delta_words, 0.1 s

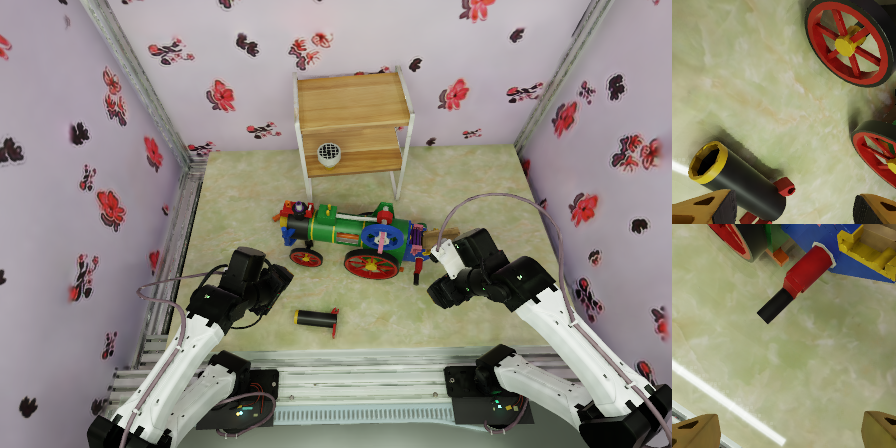R 237 782 319, -23 91 35, 80 -3 60, 60. L -152 816 325, 34 82 45, 58 -56 58, 51. Camera 961, -2 85 53, 100 2 0

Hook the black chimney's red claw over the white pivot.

R left 1 down 6 near 2 ccw 2 tipright 1 open 1 L right 12 down 28 near 26 tipnear 10 ccw 7 tipright 10 close 1
